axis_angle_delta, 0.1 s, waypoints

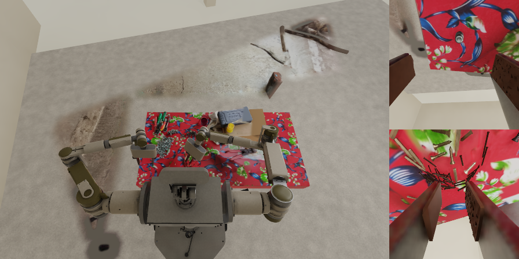R 338 8 47, -37 33 -87, -66 -75 0, 25. L 301 289 121, -27 7 -96, 2 -100 -8, 84. Camera -117 -29 1349, 48 0 -88, 1 -100 1

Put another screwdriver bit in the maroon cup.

right position: -0.4 0.2 -1.9; rotation: 0.88 -0.43 -0.21 0.1; gripper: 0.8
left position: 0.0 0.0 0.0; rotation: 0.48 0.77 -0.42 0.2
